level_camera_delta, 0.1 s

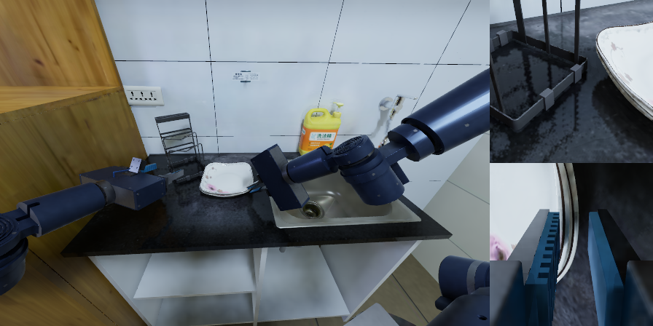R 27 344 405, -52 70 48, 52 71 -47, 12. L -227 273 401, 32 27 91, 94 -1 -33, 92. Base. Head -23 31. Camera 572, 1 52 85, 100 -1 0

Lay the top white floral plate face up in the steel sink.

R499500501500500500499 L500500500500500500500 B500500500 E500500
